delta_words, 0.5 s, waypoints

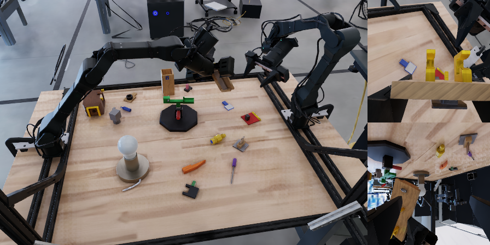R 263 545 814, -68 49 -54, 63 1 -78, 78. L 132 523 800, 64 63 43, 76 -46 -46, 60. Camera 726, 0 69 73, 100 0 0

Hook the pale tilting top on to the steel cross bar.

R right 0 open 1 L left 37 up 2 near 3 tipnear 29 ccw 16 tipright 9 close 41
